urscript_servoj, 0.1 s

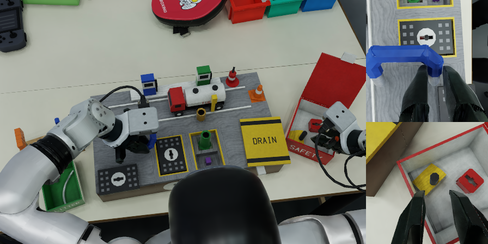R joints -2 -95 31 11 68 9 40, 263 -326 83, 55 34 -76, 53 -85 1, 26. L joints -101 75 -101 -11 -58 25 -57, 261 92 159, -2 -52 -85, -100 1 2, 14. Camera -55 55 849, 46 -7 -88, -14 -99 0
servoj([-0.0361, -1.6515, 0.5387, 0.1931, 1.1792, 0.1510, 0.7028]) # right
rq_move(175) # right
servoj([-1.7683, 1.3017, -1.7626, -0.1944, -1.0083, 0.4416, -1.0007]) # left
rq_move(212) # left

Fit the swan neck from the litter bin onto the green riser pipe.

servoj([-1.7194, 1.2294, -1.7049, -0.1492, -1.1160, 0.3752, -0.9225]) # left
rq_move(255) # left
